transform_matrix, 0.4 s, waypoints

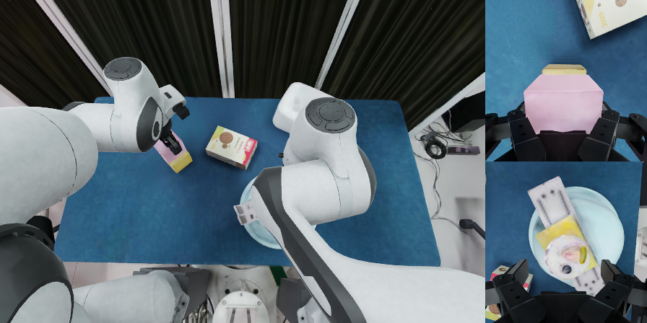R 320 -93 211, 0 0 -100, -100 -2 0, 85. L 428 270 140, 0 1 -100, -66 -75 -1, 64. Camera 110 8 858, 36 4 -93, 10 -99 -1
right matrix: 0.022 -1.000 0.001 0.320 -1.000 -0.022 -0.002 -0.093 0.002 -0.001 -1.000 0.211; gripper: 0.085
left matrix: 0.755 -0.656 0.003 0.428 -0.656 -0.755 0.007 0.270 -0.002 -0.007 -1.000 0.140; gripper: 0.064

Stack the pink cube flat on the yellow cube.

right matrix: 0.020 -1.000 -0.001 0.317 -1.000 -0.020 -0.002 -0.088 0.002 0.001 -1.000 0.169
left matrix: 0.755 -0.656 0.001 0.431 -0.656 -0.755 0.008 0.269 -0.005 -0.006 -1.000 0.129; gripper: 0.024
